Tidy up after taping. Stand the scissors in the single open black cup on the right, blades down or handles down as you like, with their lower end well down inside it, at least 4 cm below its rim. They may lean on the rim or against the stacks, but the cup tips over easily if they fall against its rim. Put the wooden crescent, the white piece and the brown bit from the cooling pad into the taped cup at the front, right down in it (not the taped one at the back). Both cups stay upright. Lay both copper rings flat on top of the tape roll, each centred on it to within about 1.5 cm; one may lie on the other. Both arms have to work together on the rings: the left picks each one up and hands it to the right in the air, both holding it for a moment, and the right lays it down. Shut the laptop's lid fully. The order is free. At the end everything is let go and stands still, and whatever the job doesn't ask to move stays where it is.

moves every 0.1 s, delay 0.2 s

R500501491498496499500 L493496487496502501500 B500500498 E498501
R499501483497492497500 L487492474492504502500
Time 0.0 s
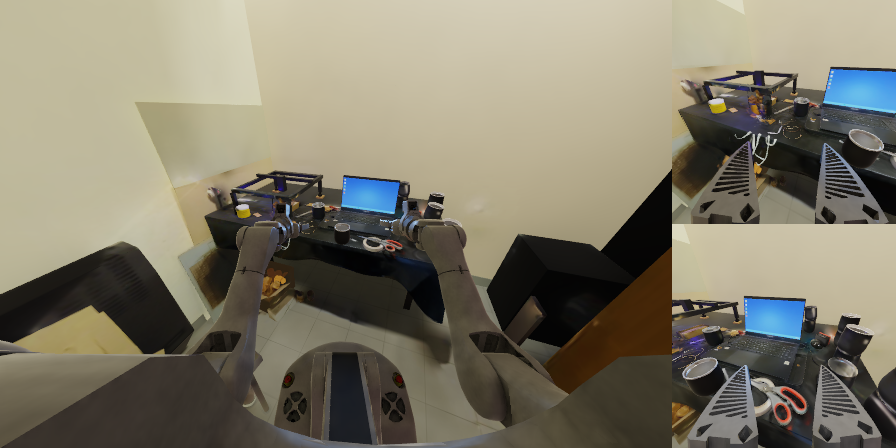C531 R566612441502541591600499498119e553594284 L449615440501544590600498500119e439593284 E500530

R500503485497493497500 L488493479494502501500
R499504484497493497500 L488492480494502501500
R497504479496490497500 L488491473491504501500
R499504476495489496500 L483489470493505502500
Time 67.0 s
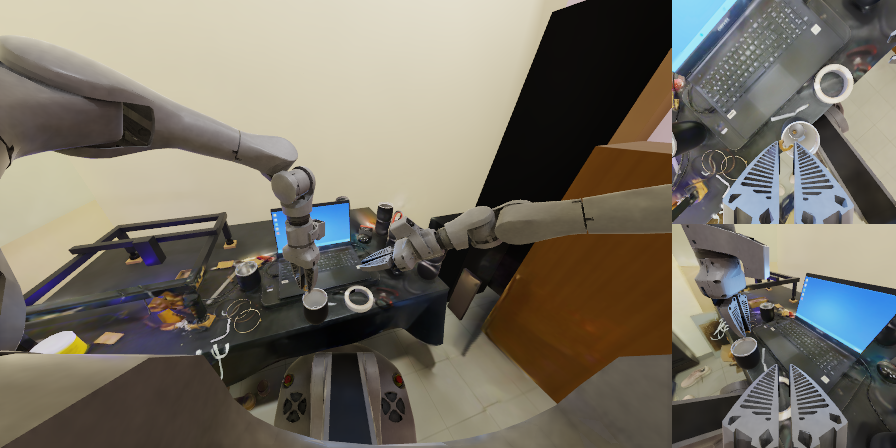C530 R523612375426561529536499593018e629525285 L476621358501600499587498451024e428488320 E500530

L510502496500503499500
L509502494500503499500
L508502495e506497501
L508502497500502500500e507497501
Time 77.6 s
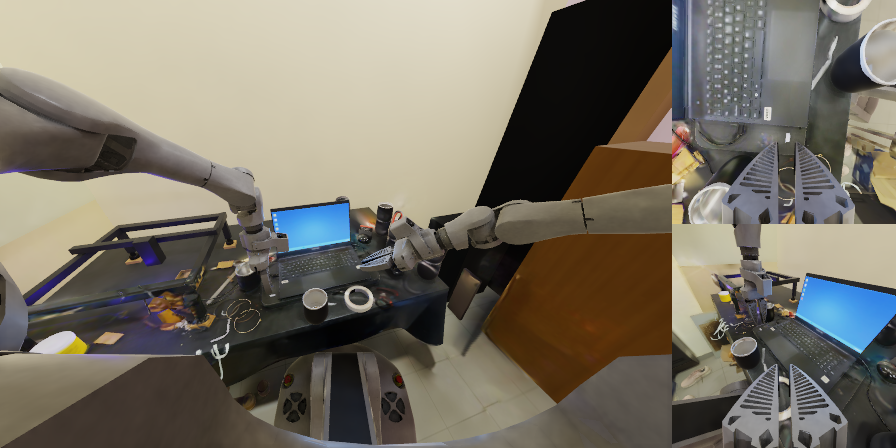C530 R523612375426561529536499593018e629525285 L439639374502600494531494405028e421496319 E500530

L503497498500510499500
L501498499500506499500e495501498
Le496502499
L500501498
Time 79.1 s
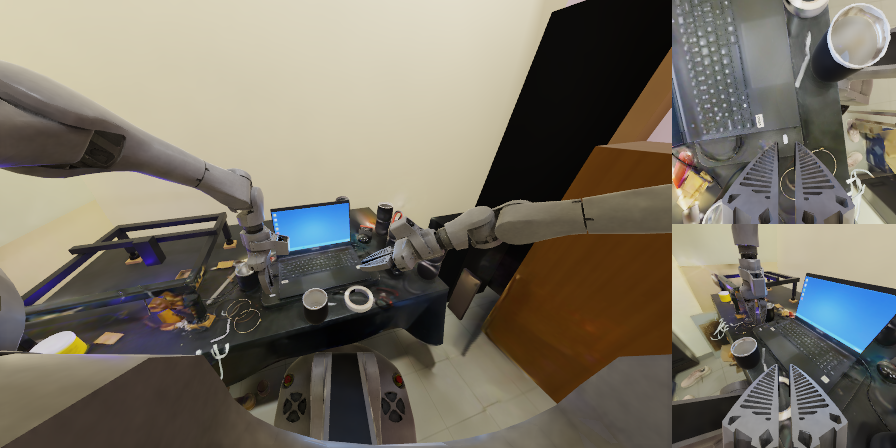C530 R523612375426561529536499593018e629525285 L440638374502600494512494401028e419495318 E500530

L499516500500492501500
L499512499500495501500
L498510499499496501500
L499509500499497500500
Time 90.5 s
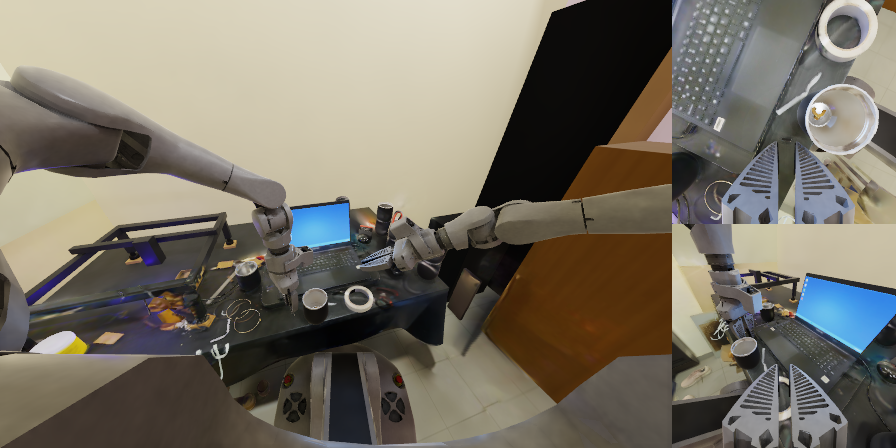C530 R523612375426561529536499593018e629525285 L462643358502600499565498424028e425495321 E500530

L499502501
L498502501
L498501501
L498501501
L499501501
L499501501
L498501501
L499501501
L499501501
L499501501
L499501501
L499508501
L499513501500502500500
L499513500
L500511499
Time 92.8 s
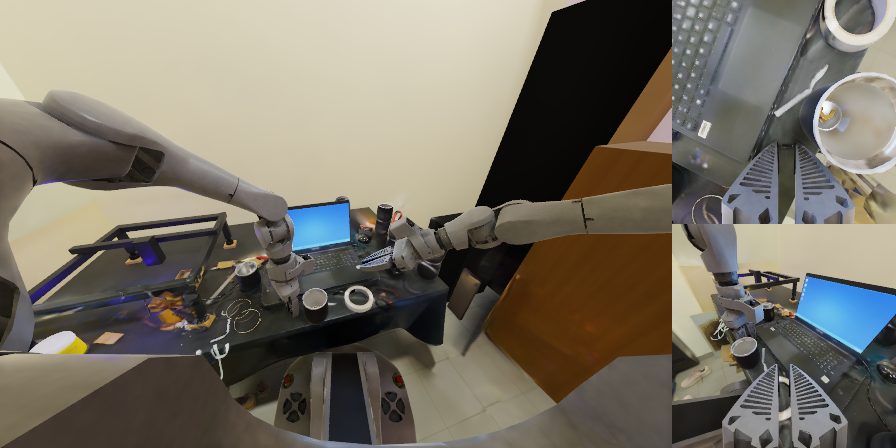C530 R523612375426561529536499593018e629525285 L462650358502600499564498423028e426500323 E500530

L499503500
L499503500
L499503500
L499503500
L500503501
L500503501
L500503501
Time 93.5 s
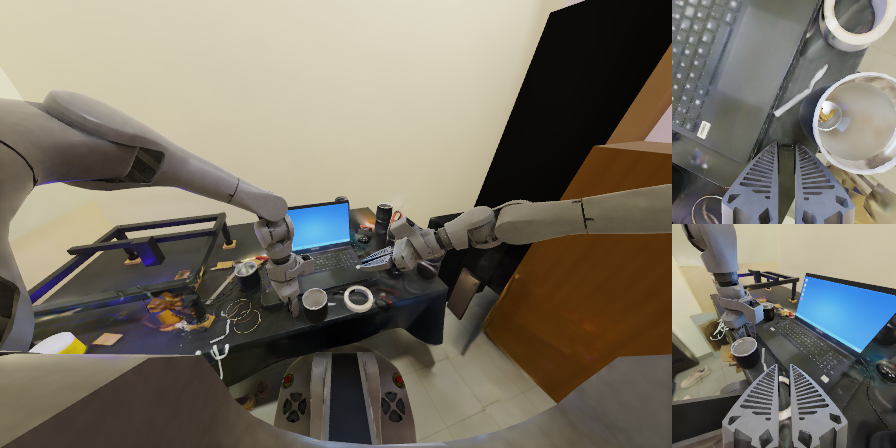C530 R523612375426561529536499593018e629525285 L462651358502600499564498423028e426500323 E500530

L500503501
L500503501
L499503500
L499503500
L498503499
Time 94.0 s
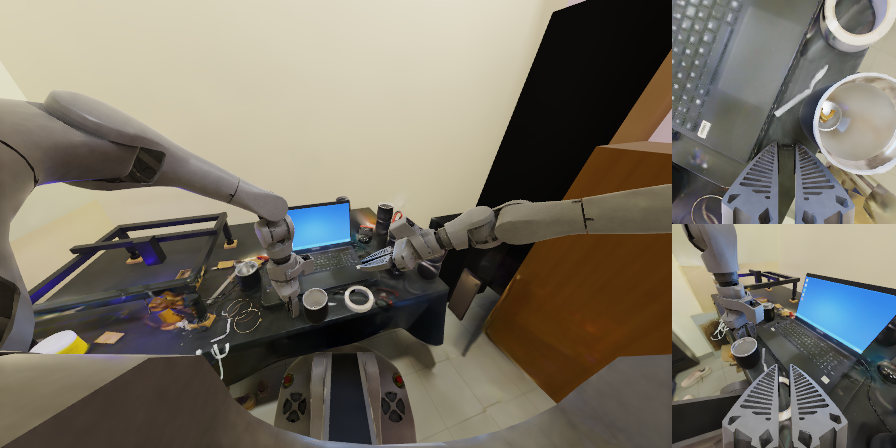C530 R523612375426561529536499593018e629525285 L462651358502600499564498423028e426500323 E500530

L498504499e500504501 B499500495
L498503500
L498504500e500505502
L499503499
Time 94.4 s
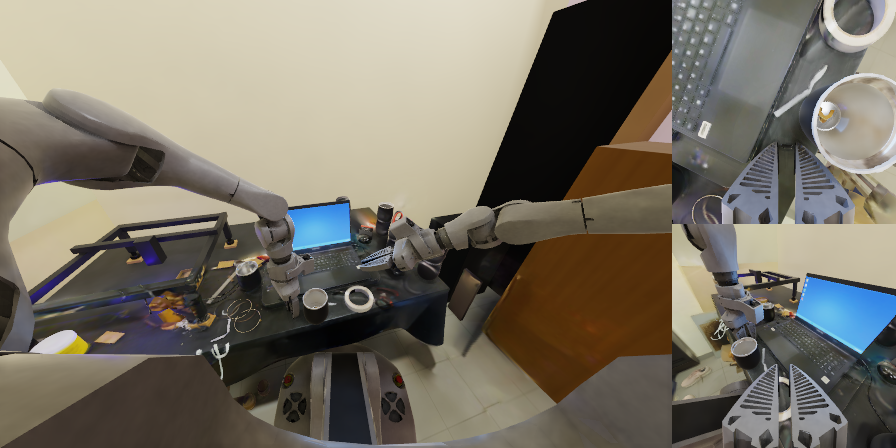C530 R523612375426561529536499593018e629525285 L462650358502600499564498423028e426500323 E500530

L498504500e500505502
L499503500
L498504500e500505502
L499503499
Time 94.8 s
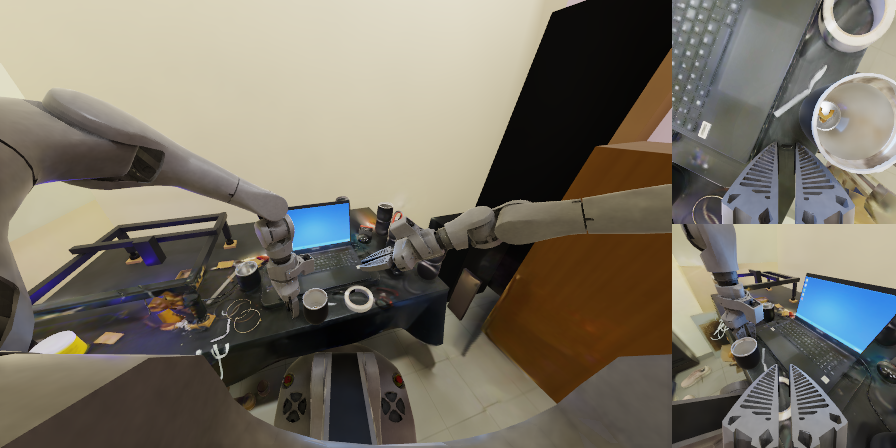C530 R523612375426561529536499593018e629525285 L462650358502600499564498423028e426500323 E500530

L499504499e499505502
L499503499
L499505499e499506502
L499504499
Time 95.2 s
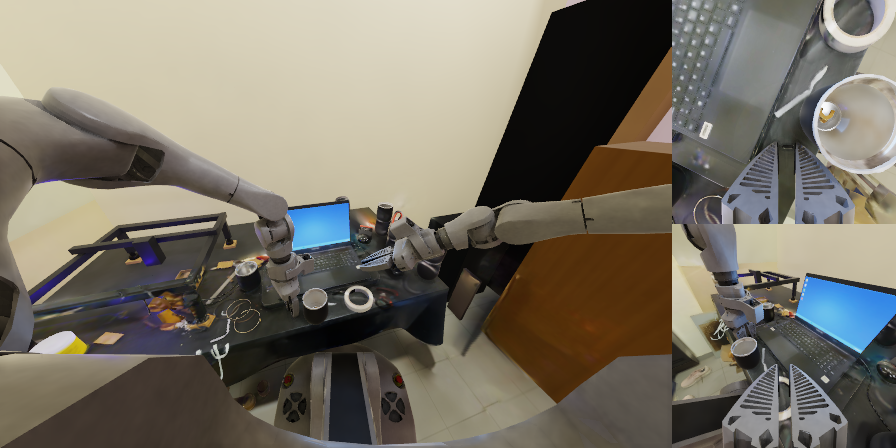C530 R523612375426561529536499593018e629525285 L462650358502600500564499423028e426500323 E500530

L500504500e499506502
L500503499
L500506498e499507502
L500504498
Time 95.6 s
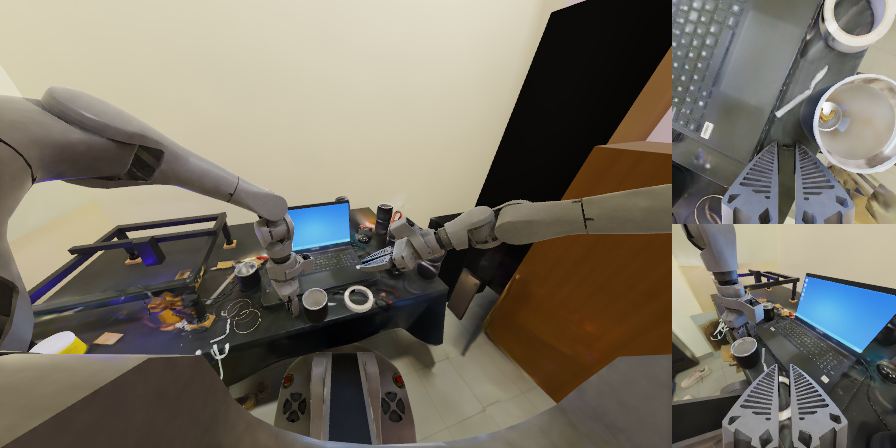C530 R523612375426561529536499593018e629525285 L462650358502600500564499423028e426499323 E500530

L501504499e499506502
L501503498
L502504498e499506502
L501503498
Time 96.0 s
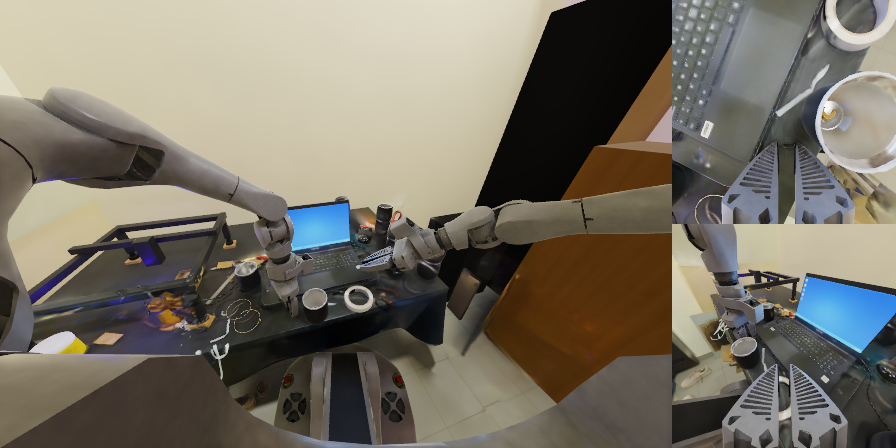C530 R523612375426561529536499593018e629525285 L461650358501600500564499423028e426500323 E500530

L502504498e498507502
L502503498
L503504498e498507502
L502503497e497506501
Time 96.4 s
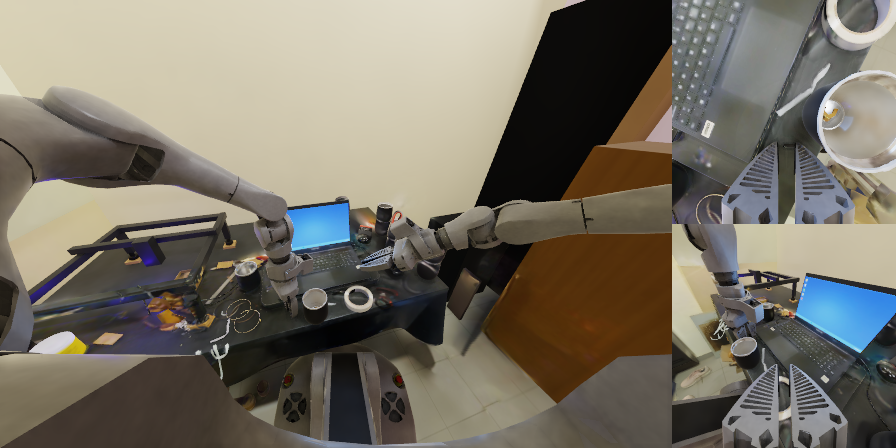C530 R523612375426561529536499593018e629525285 L461650359501600500564499423028e426500323 E500530

L502506496e498508502
L497505496
L495503497
L495503497
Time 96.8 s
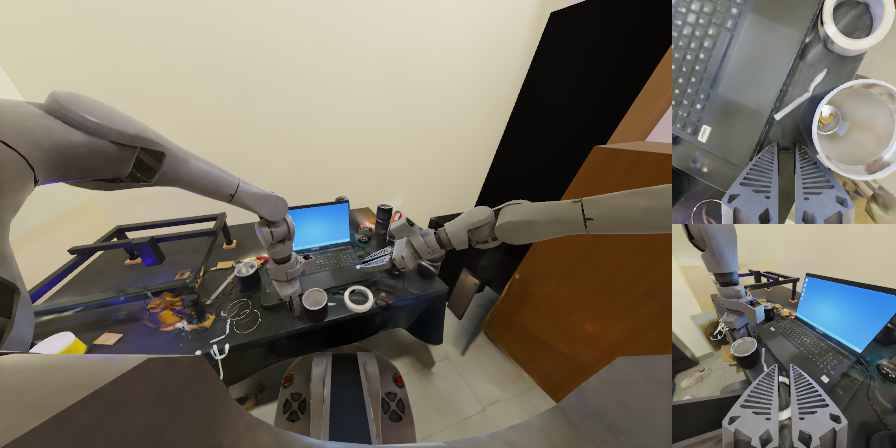C530 R523612375426561529536499593018e629525285 L463651359503600500564498423028e426500323 E500530

L496503497499501501491
L496503497499501501491
L496502498499500501494
L497502498 B499499505
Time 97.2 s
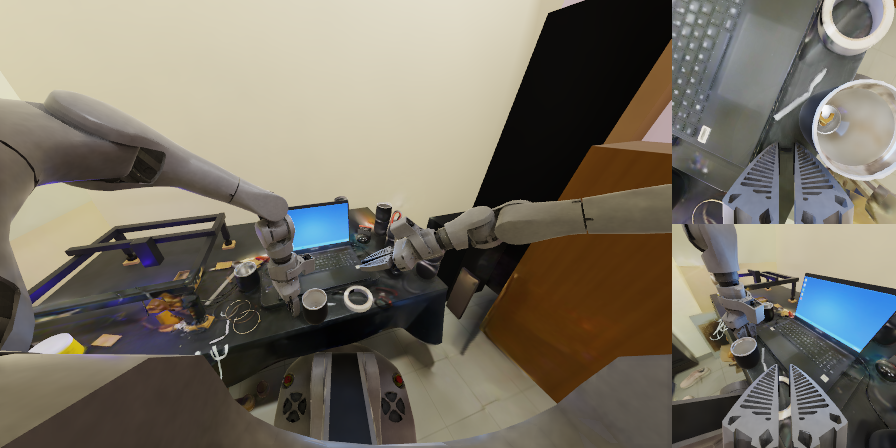C530 R523612375426561529536499593018e629525285 L463651359502600500564498423022e426500323 E500530

L496502497
L496502497
L496502497
L496502496
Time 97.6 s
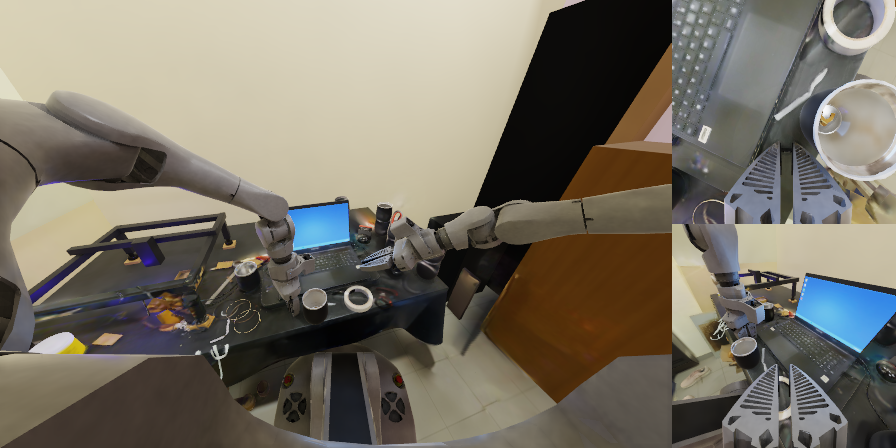C530 R523612375426561529536499593018e629525285 L463651359502600500564498423019e426500323 E500530

L496502496
L496502497
L496502497
L496502496
L496502496
L496502497
L496502497
L496502496
L496502496
L496502497
L496502497
L496494496
L496486496
L497476498
L498470500
L499480500
L499492499
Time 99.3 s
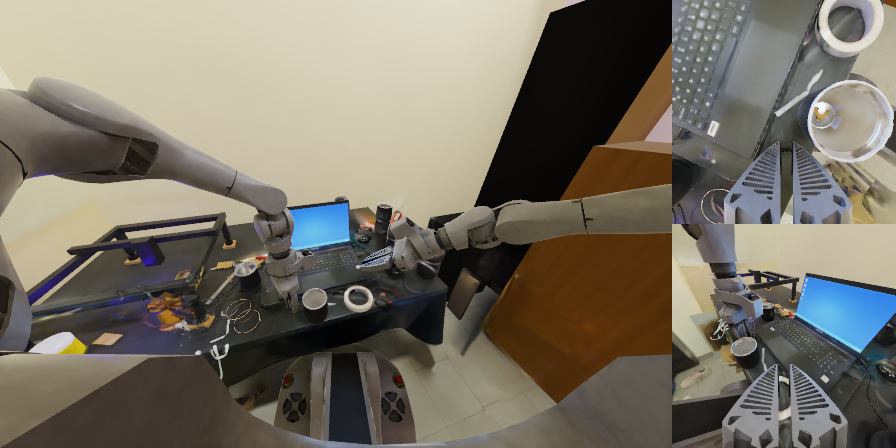C530 R523612375426561529536499593018e629525285 L462645358502600499563498423019e425497322 E500530

L499499496
L499499496
L500500498
hold
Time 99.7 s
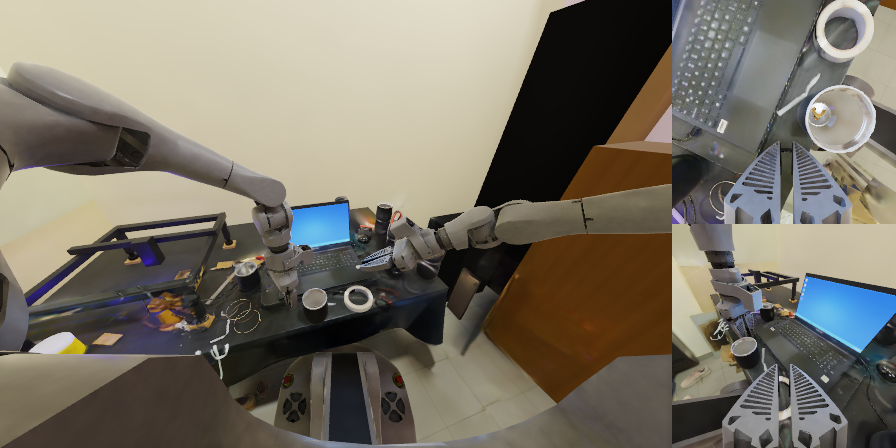C530 R523612375426561529536499593018e629525285 L462641358502600499564499423019e425494320 E500530

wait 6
L502484499
L503467499
L507455502
L510451502
L520468502
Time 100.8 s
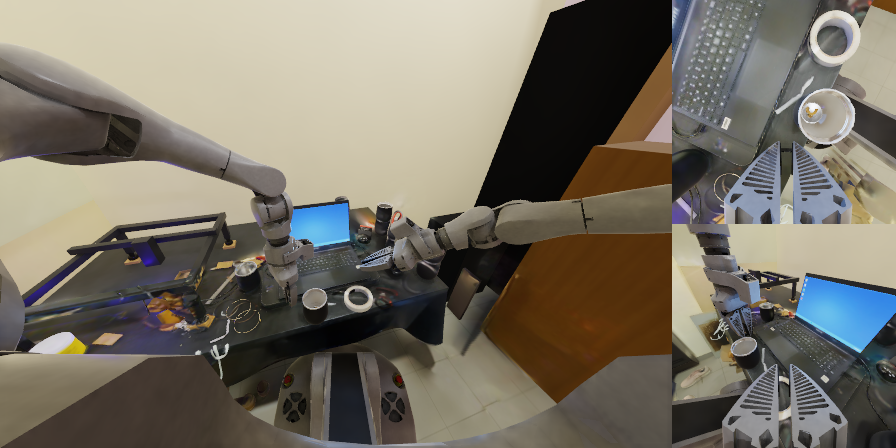C530 R523612375426561529536499593018e629525285 L462635357502600498564498423019e424490319 E500530

L525487501
L524496500
L521498502
L518500503
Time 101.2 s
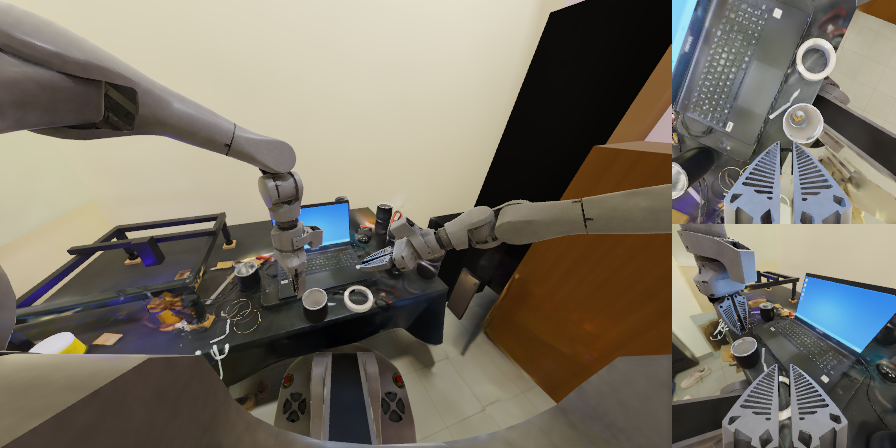C530 R523612375426561529536499593018e629525285 L471622356502600498564497423019e429482317 E500530

L515502502
L512502502
L510502502
L509502502e511497501
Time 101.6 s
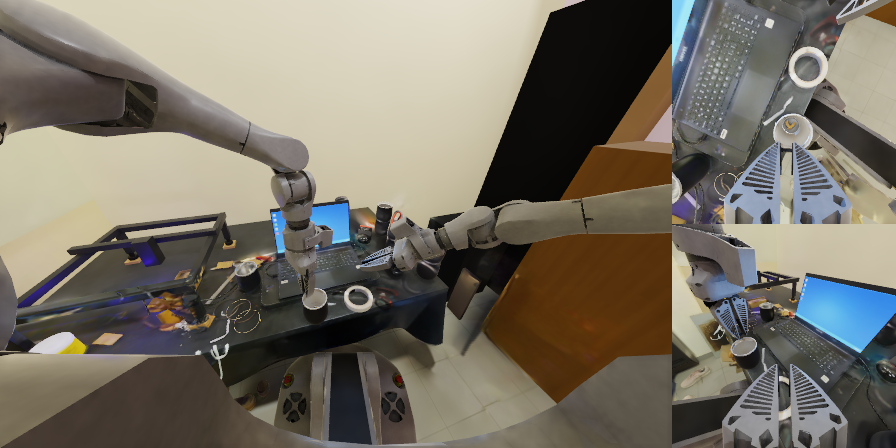C530 R523612375426561529536499593018e629525285 L477622355501600498564498423019e434482318 E500530

L508502502e511497501
L509499503
L508500503
L506500504
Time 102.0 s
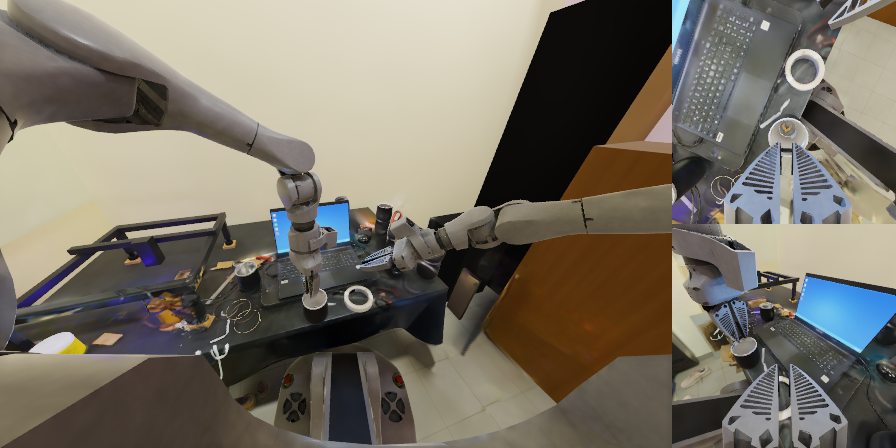C530 R523612375426561529536499593018e629525285 L480623355501600498564498423019e438481319 E500530

L504500504
L503500503
L502500503
L502501503
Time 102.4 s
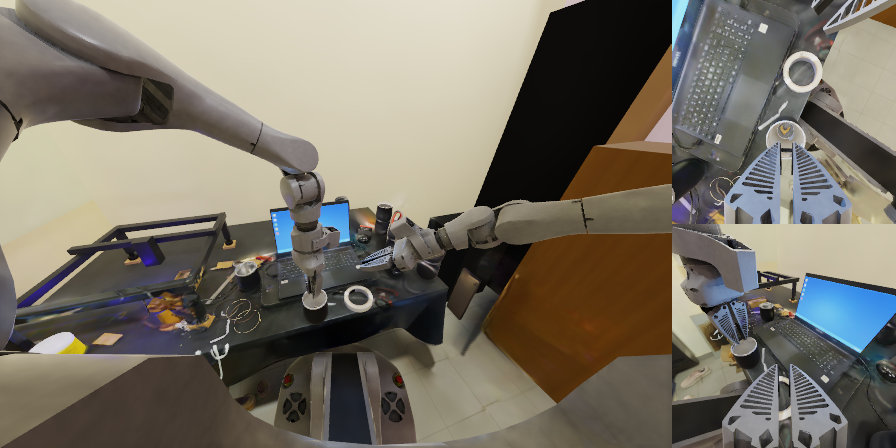C530 R523612375426561529536499593018e629525285 L482623355501600498564498423019e439482319 E500530

L502501503
L502500503
L501500503
L501500503
L501501503
L501501503
L501500503
L501500503
L501501503
L502513503
L502522504
L500525504
L500517504
L500514504
L500513506
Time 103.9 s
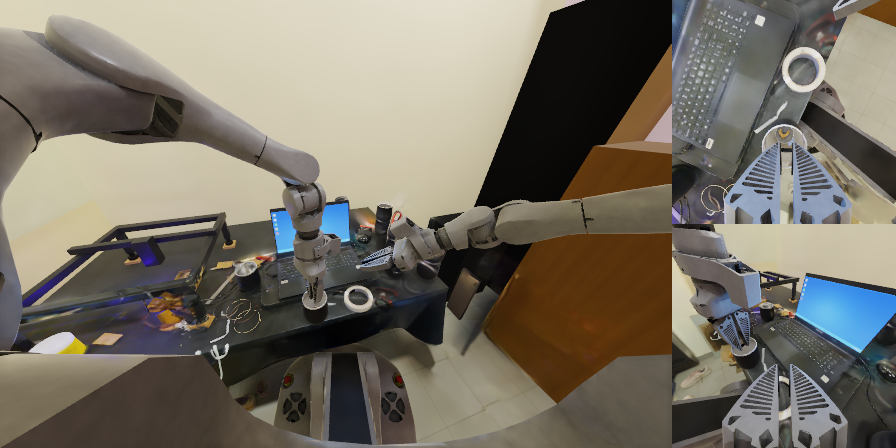C530 R523612375426561529536499593018e629525285 L483629354502600498564497423019e440485321 E500530

L499513505
L499511504
L500509504
L500508505
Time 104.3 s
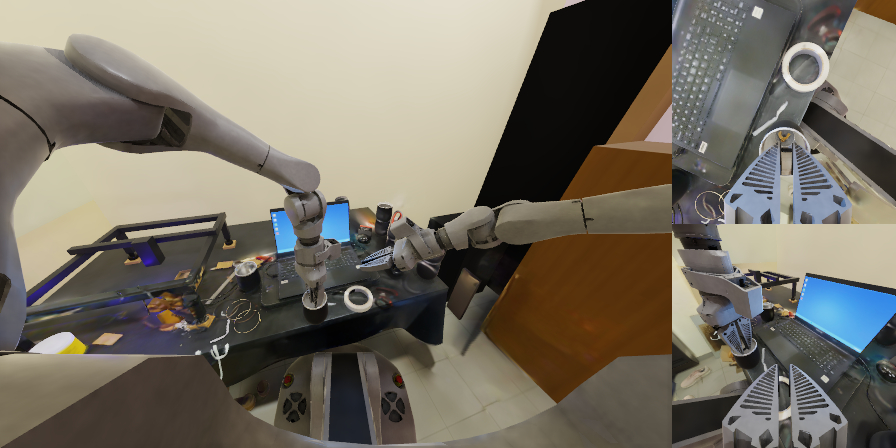C530 R523612375426561529536499593018e629525285 L483634355502600498564497423019e441488323 E500530

L499508505
L499508505
L500507505
L500504505502500500506
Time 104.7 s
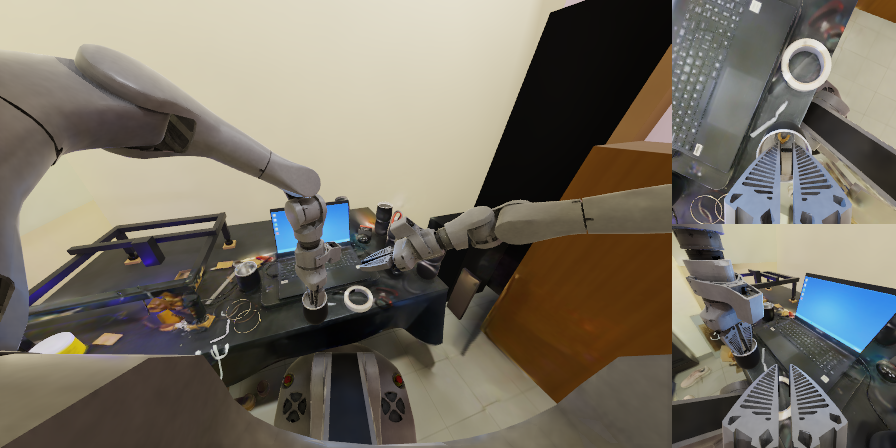C530 R523612375426561529536499593018e629525285 L483637355502600498564497423019e441490323 E500530

L499502505502500500506
L499501503
L499501504
L500501504
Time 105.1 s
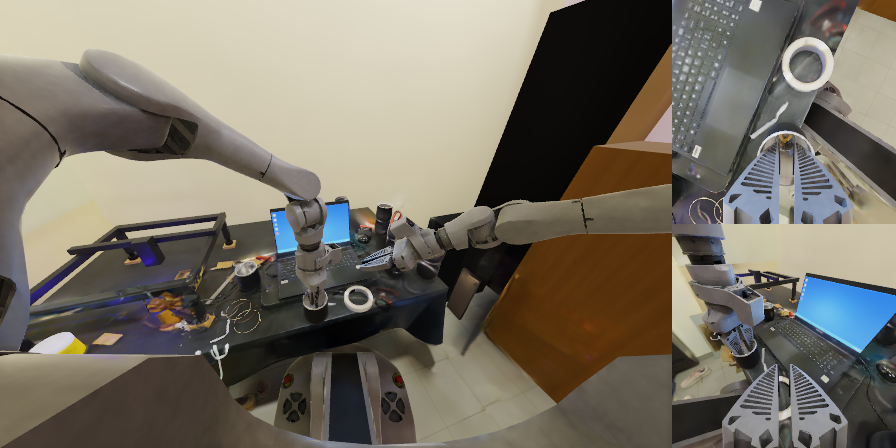C530 R523612375426561529536499593018e629525285 L483638355502600498564498423024e441491324 E500530

L500501504
L500501504
L499501504
L499501504
L499500503
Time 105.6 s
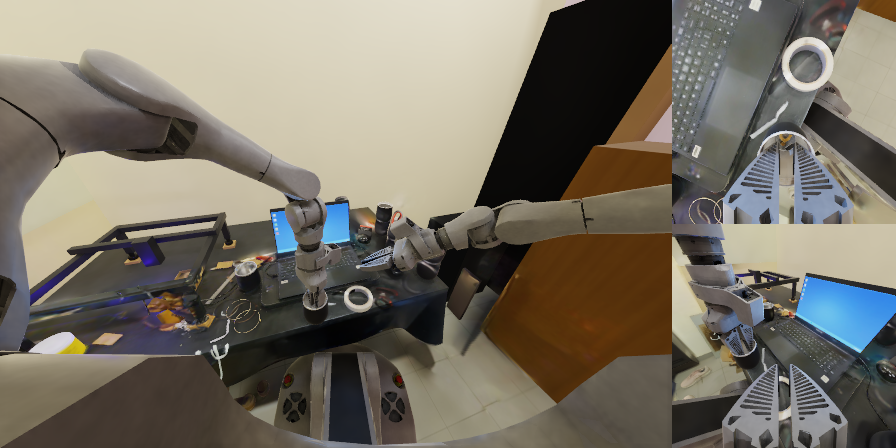C530 R523612375426561529536499593018e629525285 L483638355502600498564498423024e441491324 E500530

L499500503
L499501503
L499501503
L499500503
L499500503
L499501503
L500501503
L500500503
L499500503
L499482503500501500489
L500462503500501500489
L487459504501506500495
L475465504501511500500
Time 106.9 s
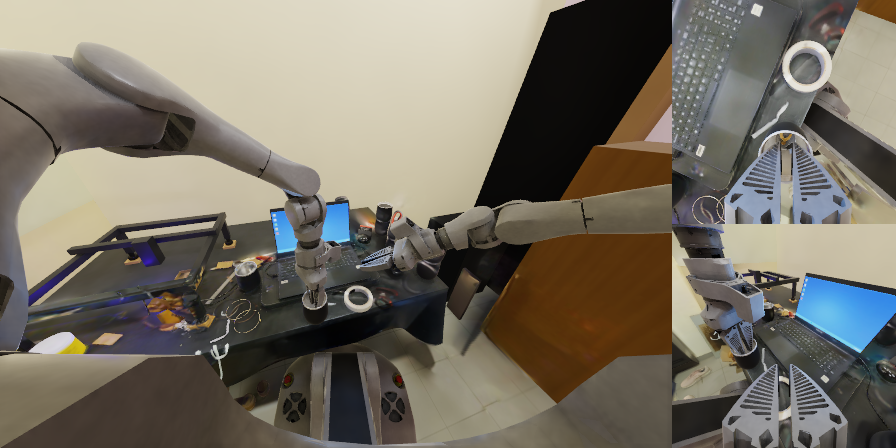C530 R523612375426561529536499593018e629525285 L483634356502600498564498423015e440489323 E500530

L466480505500514501500
L463491505500516501500
L475497501500511500500
L476497500500511500500
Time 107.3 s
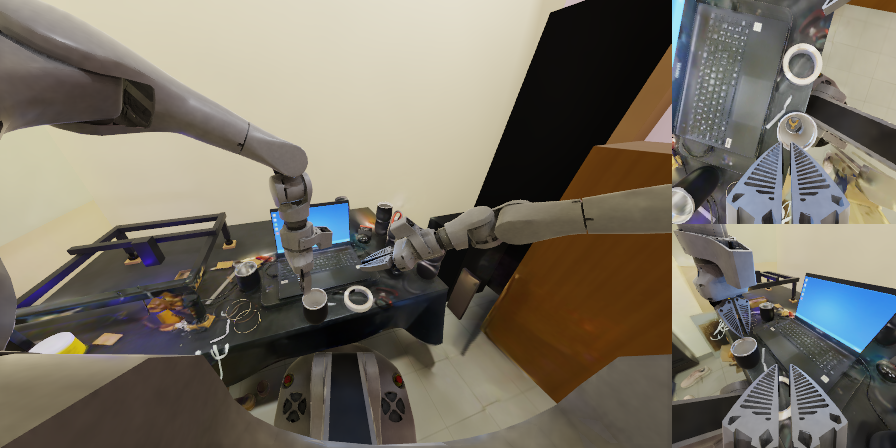C530 R523612375426561529536499593018e629525285 L474623357501600499549499413012e432481318 E500530

L468497504500515500500
L480497503500510499500
L482496504500511498500
L471497506501516499500
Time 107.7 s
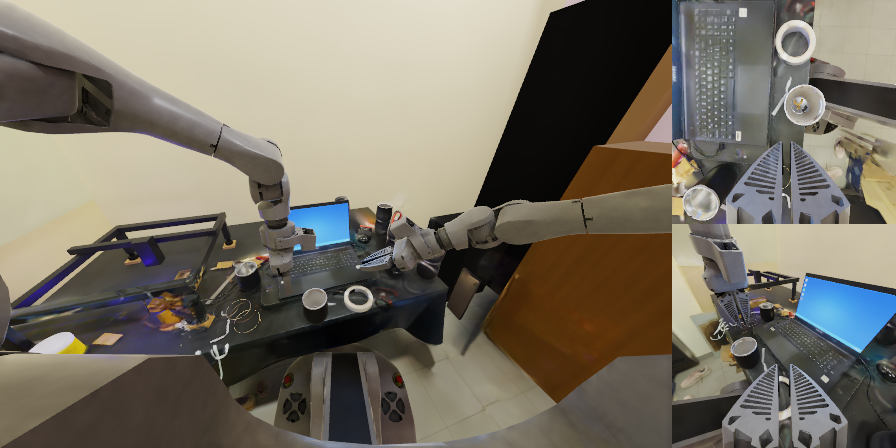C530 R523612375426561529536499593018e629525285 L462622358500600498532498405012e424480314 E500530

L482495504501511499500
L483494505501511499500
L471496506500516499500
L483496505500511499500e484500490
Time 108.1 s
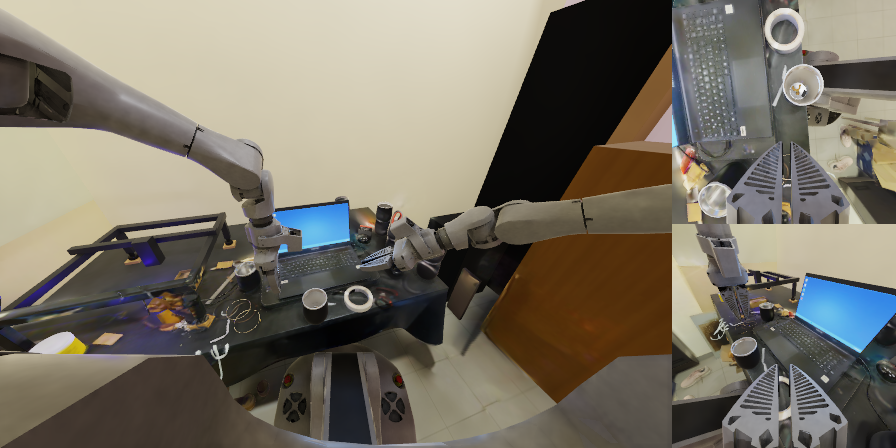C530 R523612375426561529536499593018e629525285 L452622359500600498516498401012e418479310 E500530

L483495506501511499500e483501489
L469499503500516500500
L481497503501511498500
L482497506501511498500
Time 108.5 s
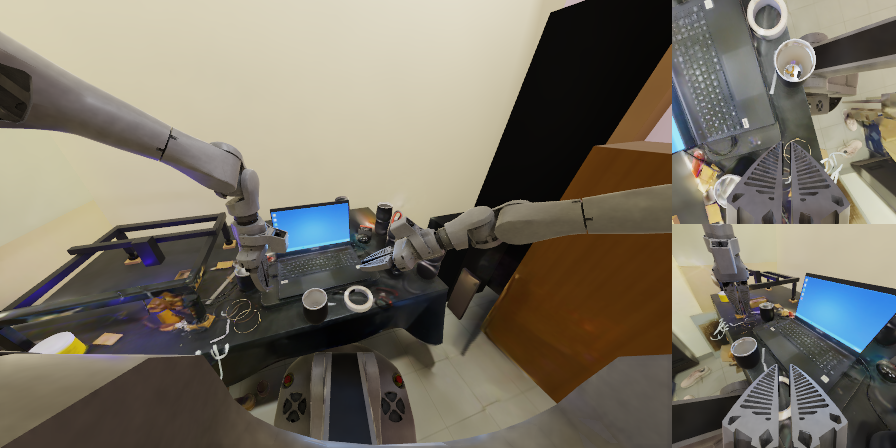C530 R523612375426561529536499593018e629525285 L441621360499600497496497400012e412478306 E500530

L471502506500516500500
L479501505501512499500
L491514503501505499500e486516499
L495525503500503500500e489523506
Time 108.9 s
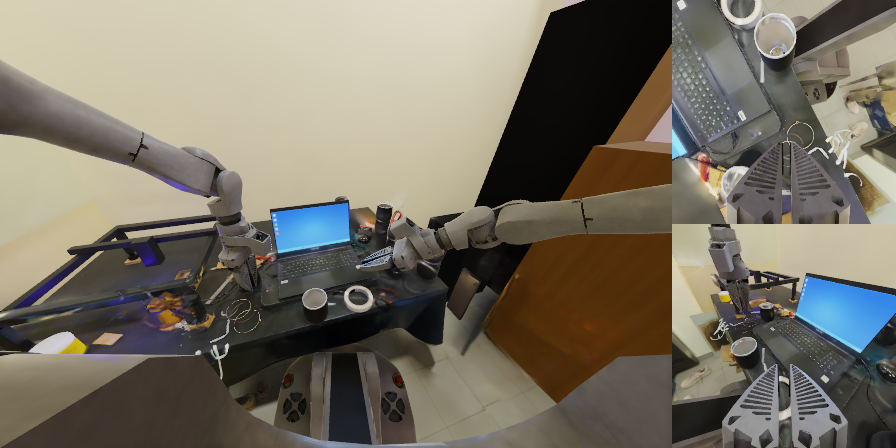C530 R523612375426561529536499593018e629525285 L431622361499600498478498403012e407480303 E500530

L493532496499502500500
L494527496
L497521498
L498517499
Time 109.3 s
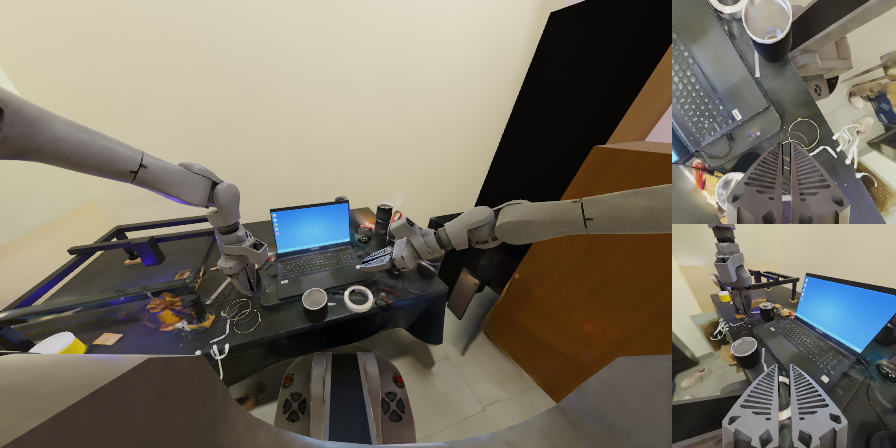C530 R523612375426561529536499593018e629525285 L429630362500600499473499404012e404486304 E500530

L500514500
L501511501
L500509501e497510503
L500508501e496510502
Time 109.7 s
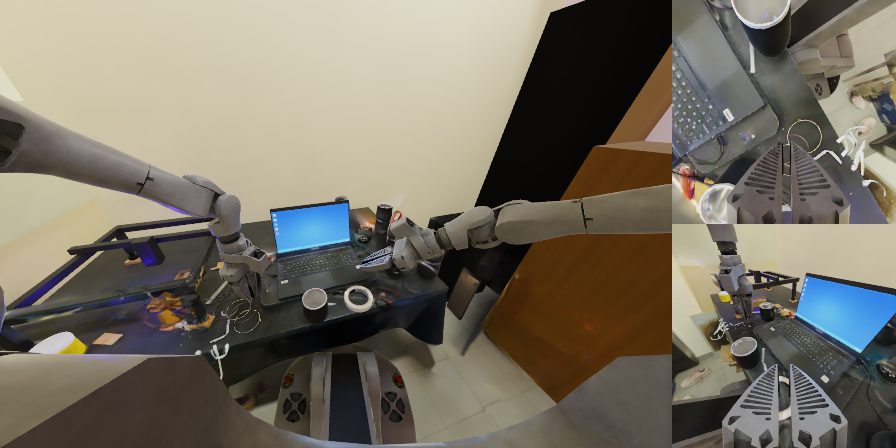C530 R523612375426561529536499593018e629525285 L428636362500600498474499404012e404490306 E500530

L497509498
L497508499
L498508501
L498505502
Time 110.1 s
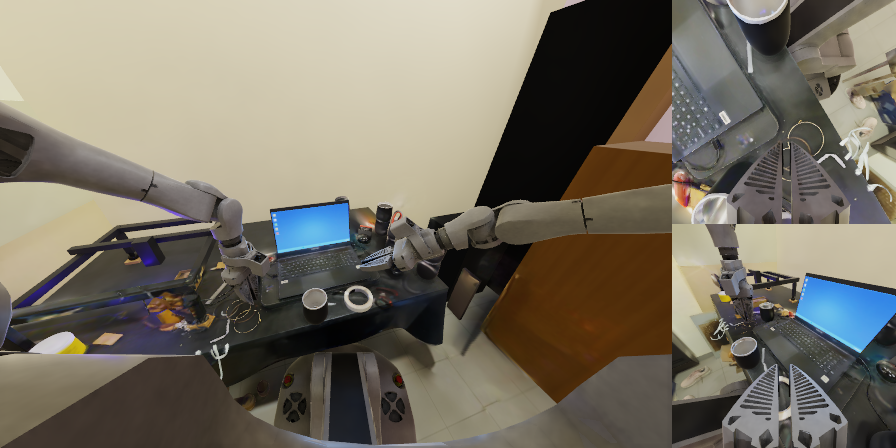C530 R523612375426561529536499593018e629525285 L429639361500600498473498404012e404492307 E500530

L497502502
L498501502
L498501502
L498501502
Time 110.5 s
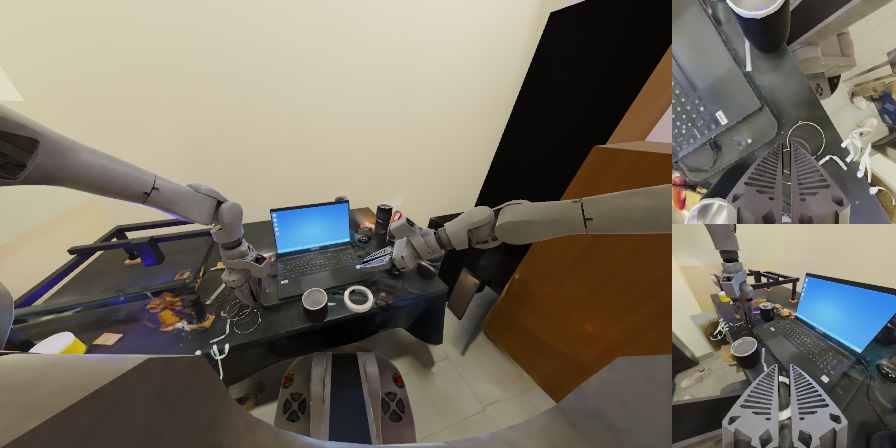C530 R523612375426561529536499593018e629525285 L429641361500600498473498404012e404493307 E500530

L498500502
L498500502
L498500502
L498500502
L498500502
L499500502
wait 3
R487500496 L500513499500504500500
R473500491 L500526498499507500500
R465500487 L502525494498506500500
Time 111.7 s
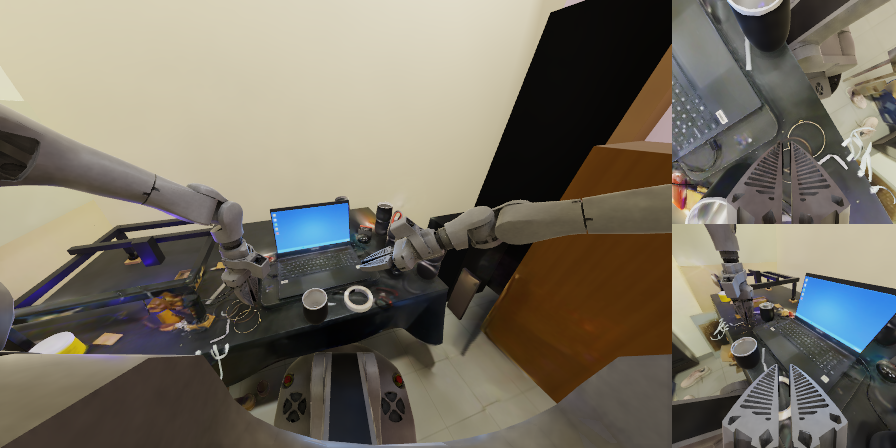C530 R522612375426561529536499593018e629525286 L428642362500600499472499404012e404494308 E500530

R465501486 L502516495499503500500
R469502487 L502510497
R468503487 L502507498
R466502486 L503505499
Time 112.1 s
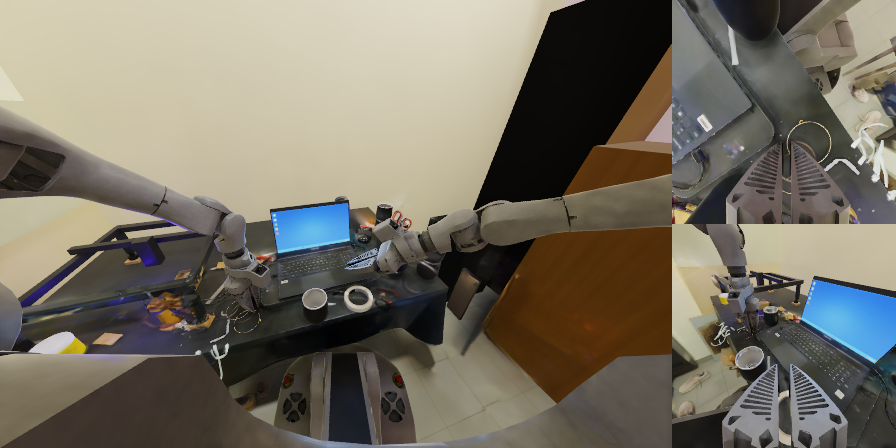C530 R509611371426561529536499593018e627524291 L428649361499600498467498406012e406498311 E500530

R469502486 L503504499
R471503487 L502503499
R473503488 L502502498
R476503488e490508513 L502502498
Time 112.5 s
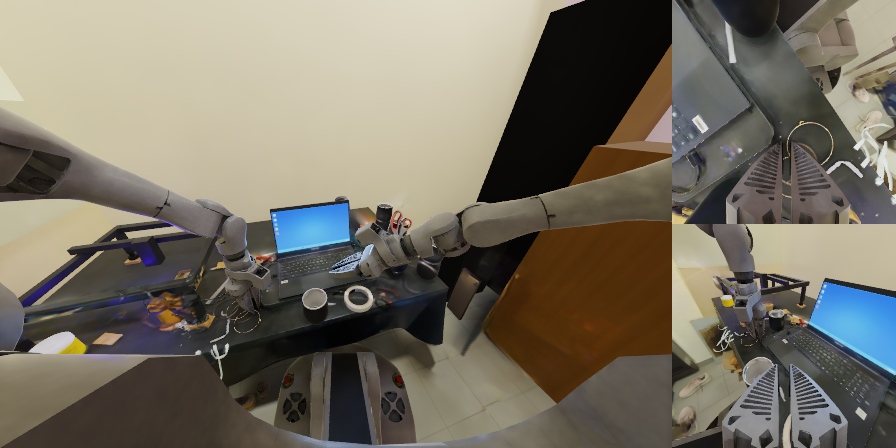C530 R497611367426561529536499593018e623524297 L428651361499600498467498406012e406499311 E500530

R480502490e492508510 L502502498
R489506492 L502500498
R491504494 L502499498
R491502496 L502499498
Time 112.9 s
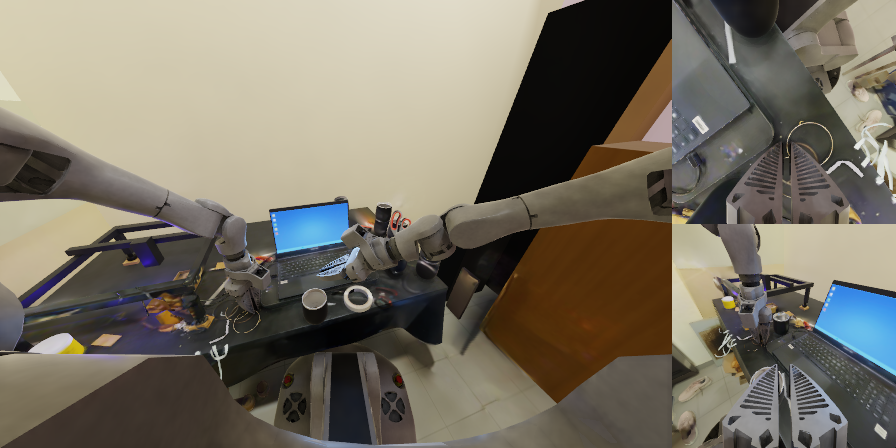C530 R488611364426561529536499593018e620525302 L428651361499600498467498406011e406499311 E500530

R491501495
R492501496
R493502496
R494502496
